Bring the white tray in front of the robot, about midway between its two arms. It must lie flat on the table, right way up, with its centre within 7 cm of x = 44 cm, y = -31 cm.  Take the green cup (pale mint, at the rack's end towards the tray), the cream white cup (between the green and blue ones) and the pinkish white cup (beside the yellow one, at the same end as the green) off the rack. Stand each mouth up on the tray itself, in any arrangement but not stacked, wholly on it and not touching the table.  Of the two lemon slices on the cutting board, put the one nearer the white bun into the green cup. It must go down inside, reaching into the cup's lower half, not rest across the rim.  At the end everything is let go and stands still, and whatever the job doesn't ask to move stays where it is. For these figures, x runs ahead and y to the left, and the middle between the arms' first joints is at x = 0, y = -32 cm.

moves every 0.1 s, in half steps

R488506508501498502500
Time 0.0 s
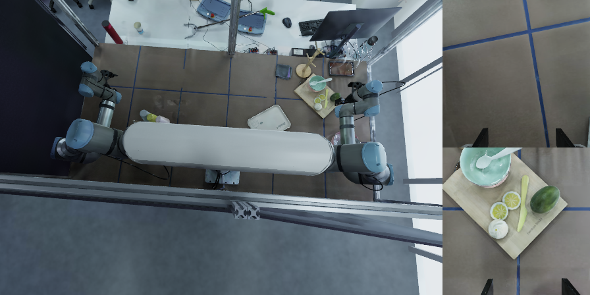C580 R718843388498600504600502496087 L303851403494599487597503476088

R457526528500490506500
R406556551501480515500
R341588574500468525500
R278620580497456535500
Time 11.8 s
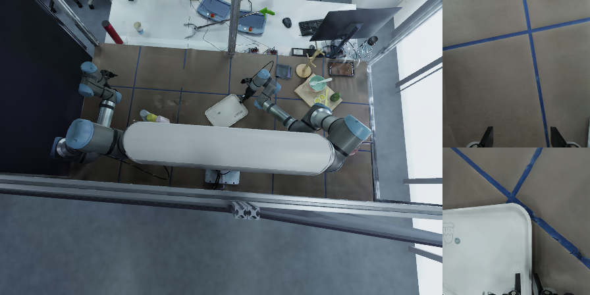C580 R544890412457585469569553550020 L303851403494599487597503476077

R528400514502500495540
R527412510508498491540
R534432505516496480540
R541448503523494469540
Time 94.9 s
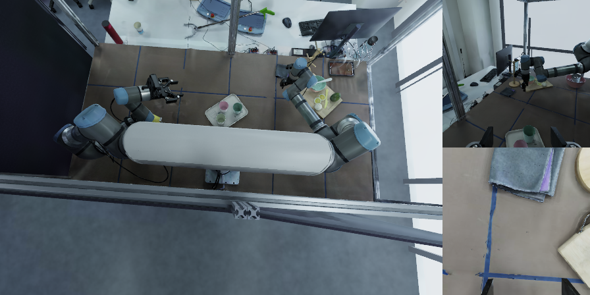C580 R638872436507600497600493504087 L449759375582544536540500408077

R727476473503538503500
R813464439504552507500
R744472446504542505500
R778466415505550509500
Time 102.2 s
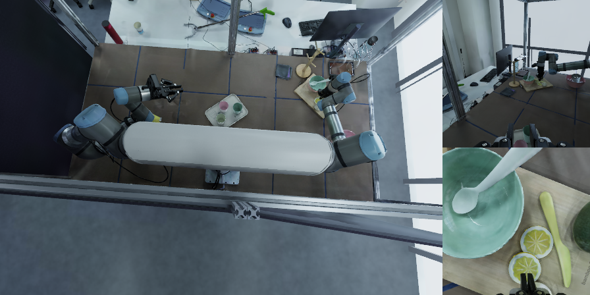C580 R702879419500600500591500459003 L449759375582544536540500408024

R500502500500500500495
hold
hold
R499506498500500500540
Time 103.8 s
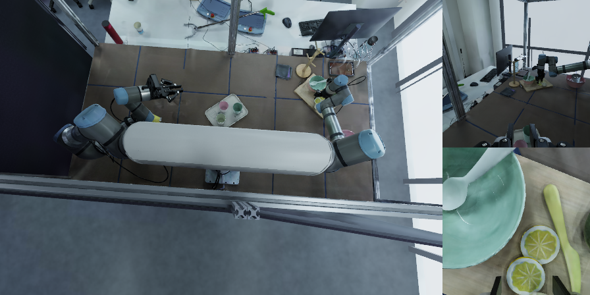C580 R702887418500600500591500459069 L449759375582544536540500408024

R500514500
R500514500
R500514500
R500512500
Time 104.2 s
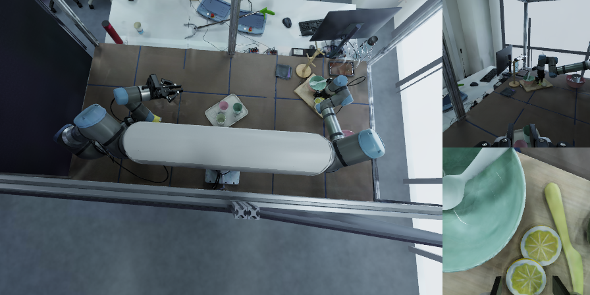C580 R702888418500600500591500459069 L449759375582544536540500408024

R500510500
R498510501
R498510501
R498510501
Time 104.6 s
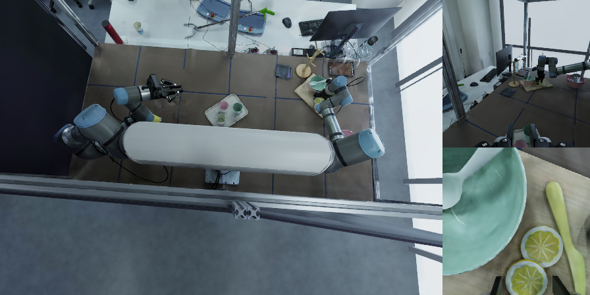C580 R702889418500600500591500459069 L449759375582544536540500408024

R500506500
R500506500
R500506500
R500508500
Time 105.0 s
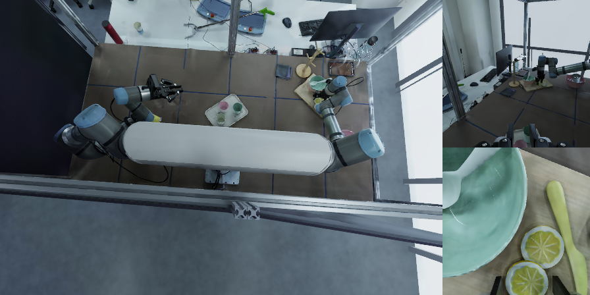C580 R702890418500600500591500459069 L449759375582544536540500408024

R500508500
R500508500
R500508500
R500508500
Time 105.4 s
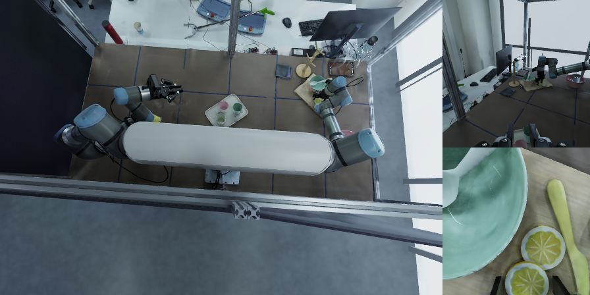C580 R702891418500600500591500459069 L449759375582544536540500408024

R500506500
R500504500
hold
hold
hold
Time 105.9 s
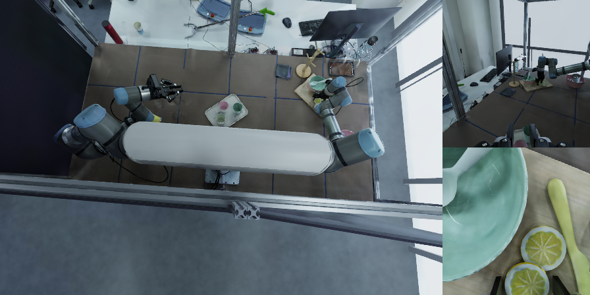C580 R702892418500600500591500459069 L449759375582544536540500408024

R500500500500500500460
R500500500500500500460
R500500500500500500460
hold
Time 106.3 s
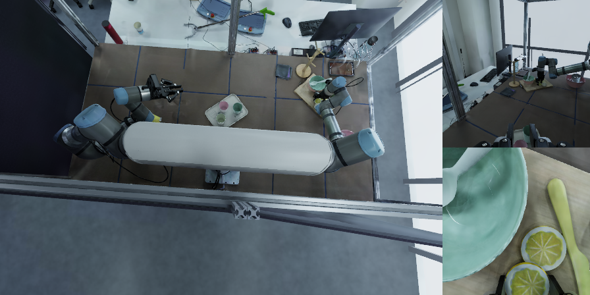C580 R702892418500600500591500459057 L449759375582544536540500408024

R500500500500500500460
R498500501500500500460
R498500501500500500460
R498500501500500500460
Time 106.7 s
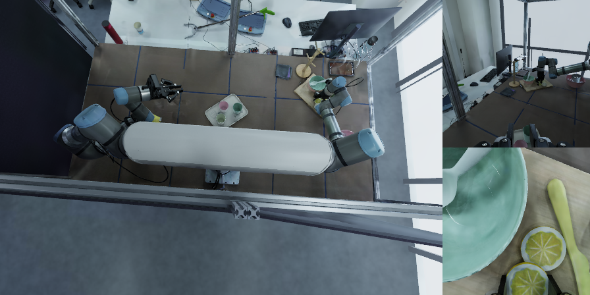C580 R702892418500600500591500459055 L449759375582544536540500408024

R499496503
R500494506
R499486509
R499480511
R502466512
R500456513
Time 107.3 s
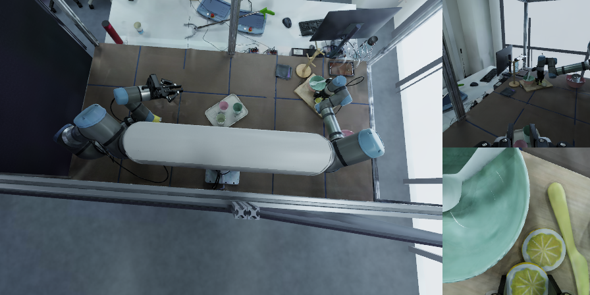C580 R702890419500600500591500459055 L449759375582544536540500408024

R501436508
R500420506
R501408502
R502402499
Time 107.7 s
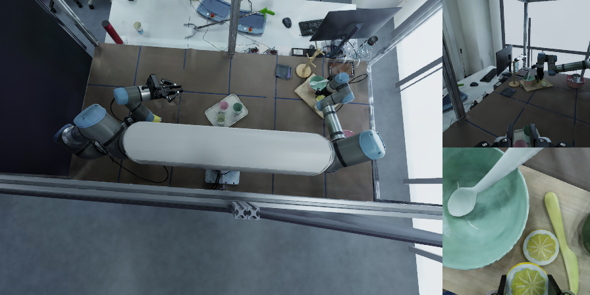C580 R702883420500600500591500459055 L449759375582544536540500408024

R502422499
R502446499
R502468499
R502484499
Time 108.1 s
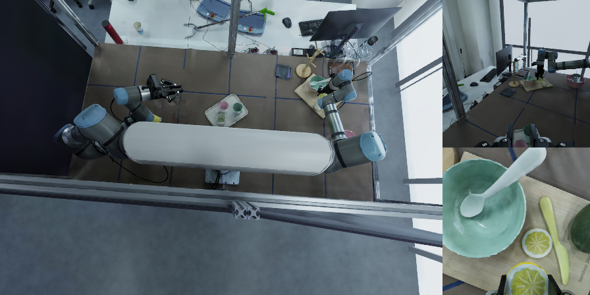C580 R702874420500600500591500459055 L449759375582544536540500408024

R501492497
R501494497
R501496497
hold
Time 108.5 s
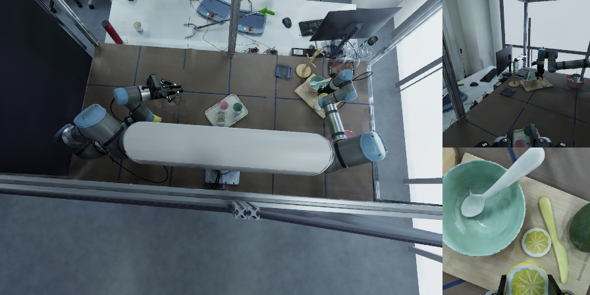C580 R702873420500600500591500459055 L449759375582544536540500408024

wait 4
R478500510503490501490
R416492527509466508490
R320482547518430515490
R203464560529388524490
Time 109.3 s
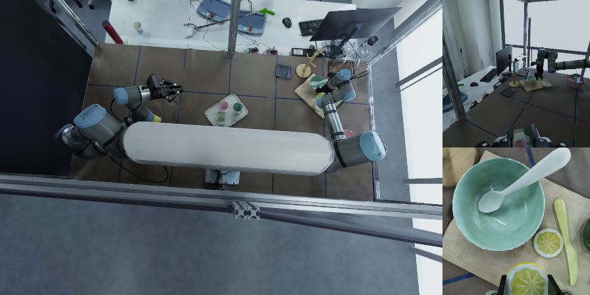C580 R693872422497600503595503470055 L449759375582544536540500408024

R234466549524402521490
R295472532518426517490
R233458516526404521490
R293466506520426516490
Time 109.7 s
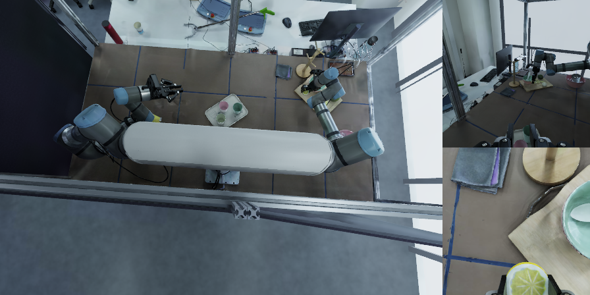C580 R663868427486599510599513510055 L449759375582544536540500408024

R186442483533388527490
R246452480527410523490
R160424441539378533490
R236438445531404528490
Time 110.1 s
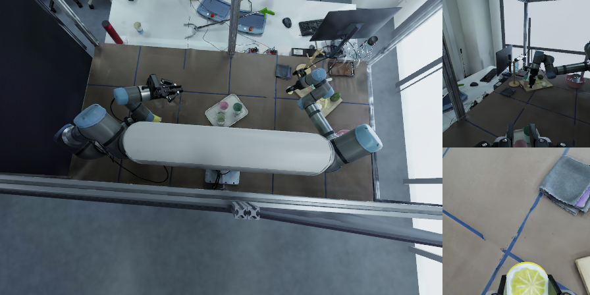C580 R629862425471595513584519551055 L449759375582544536540500408024

R302452454524428519490
R251428416533408529490
R309442430525430523490
R242412383537402534490
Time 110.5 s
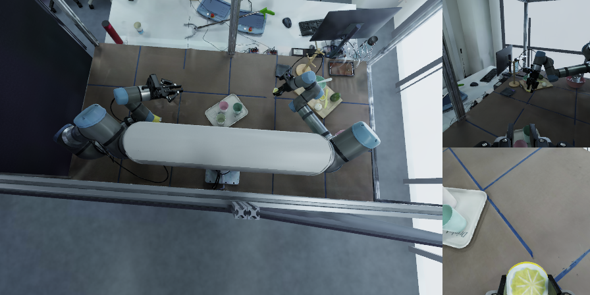C580 R605855419459590512562518576055 L449759375582544536540500408024

R300430404530424526490
R274410371536410532490
R332430399527432524490
R332424386529430528490
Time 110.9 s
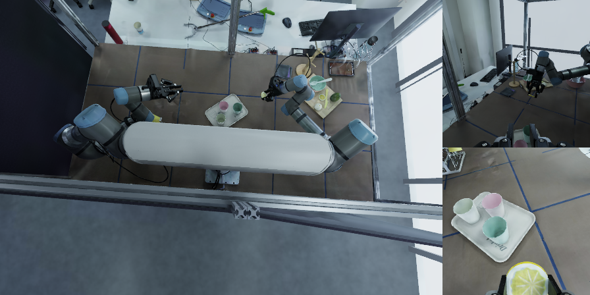C580 R577845404444582506527511596055 L449759375582544536540500408024

R364434401526442525490
R403450426519458519490
R436468450513472513490
R465482472506484506490
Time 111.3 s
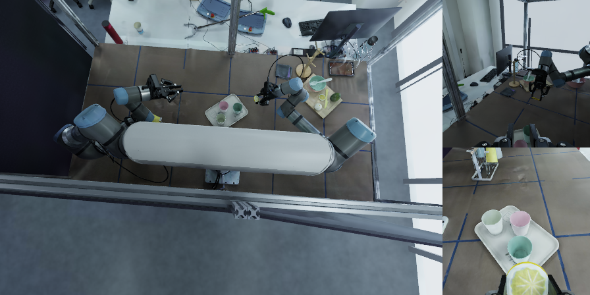C580 R564839395436577501507504600055 L449759375582544536540500408024

R480490486503492503490
R489496493
R492498496
R495498498
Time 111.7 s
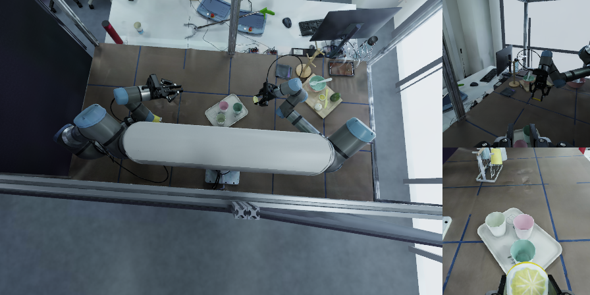C580 R563838394436577500505504600055 L449759375582544536540500408024

hold
hold
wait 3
L505508509498498501500
L522532528487496498500
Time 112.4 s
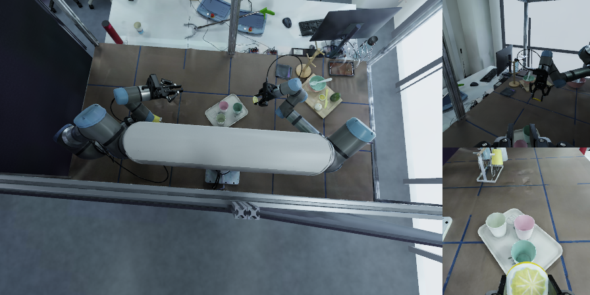C580 R562838393436576500504503600055 L449759375582544536540500408024

L549568555472492497500
L585612587452488495500
L628654613435482495500
L675688628418478494500
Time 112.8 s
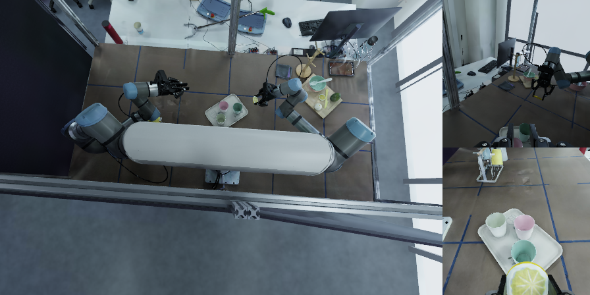C580 R562838393436576500504504600055 L458770384581548532544483412024

L651654600433482496500
L687670596425478496500
L643624565444484498500
L687646565432478500500
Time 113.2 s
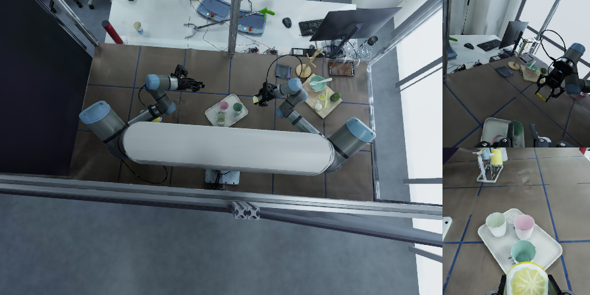C580 R562838393436576500504504600055 L478790396580555523551458425024

L735662555421474504500
L698634540434478504500
L739644526426474506500
L679602510444480504500
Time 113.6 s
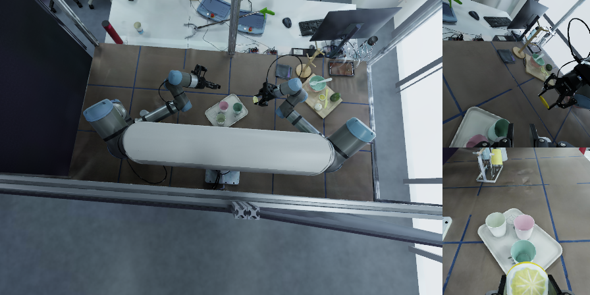C580 R562838394436576500504504600055 L503807402577562514558440445024

L714610496437476507500
L740610477431472509500
L695588477444478509500
L709584462443476511500
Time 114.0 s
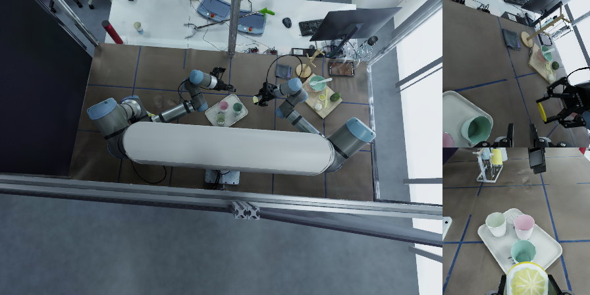C580 R562838394436576500504504600055 L525818402575566506564431466024

L701572450445478513500
L687562446449478511500
L652546450459482510500
L603530462473488507500
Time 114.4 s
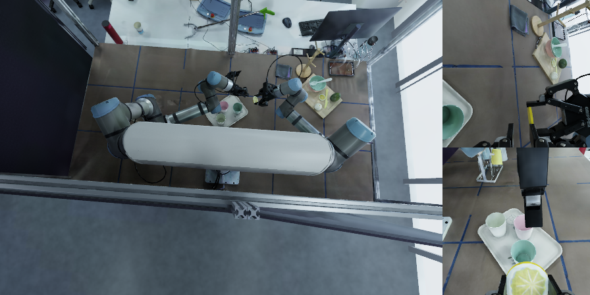C580 R562838394436576500504504600055 L550827396571570497569429489024

L563518474482494504500
L533508486491496503500
L516504492
L509502495
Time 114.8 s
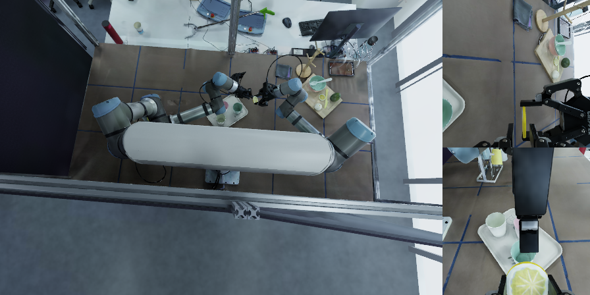C580 R562838394436576500504504600055 L555829394570571495571430495024

L505502496
L503502497
hold
hold
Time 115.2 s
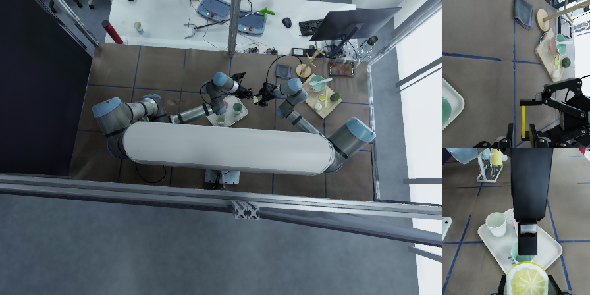C580 R562838394436576500504504600055 L556829394570571495571430495024

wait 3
L511508501
L535526498
L548536498
L544530498
L533522497
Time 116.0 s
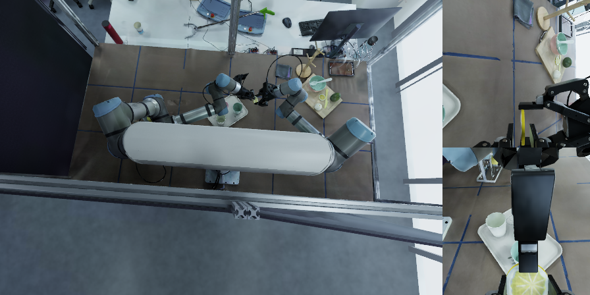C580 R562838394436576500504504600055 L560832393570571495571430495024

L518512498
L510506499
L506502498
hold
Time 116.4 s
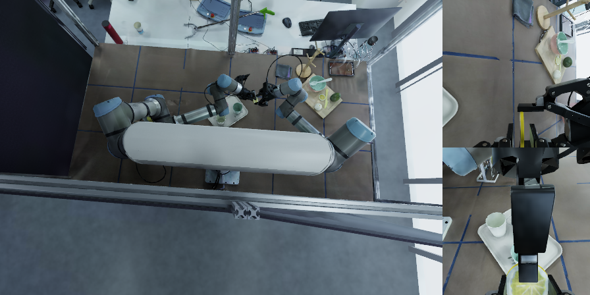C580 R562838394436576500504504600055 L562834393570571495571430495024

hold
hold
L500500500500502500476
L498500501500500500476
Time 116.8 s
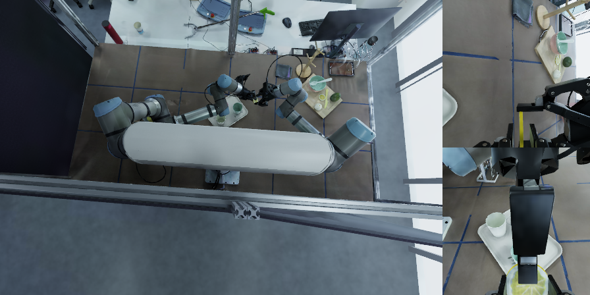C580 R562838394436576500504504600055 L562834393570571495571430495024

L498500501500500500476
hold
L499498503500500500485
hold
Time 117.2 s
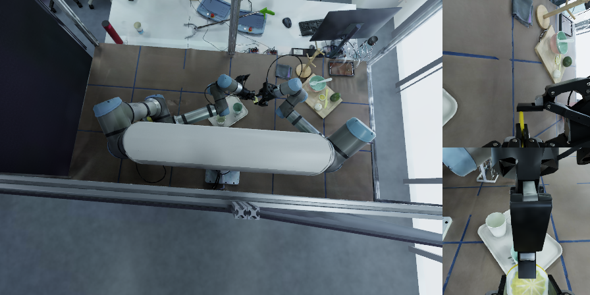C580 R562838394436576500504504600055 L562834393570571495571430495005

hold
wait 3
R502502499500500500533
R502502499500500500533
R502502499500500500533
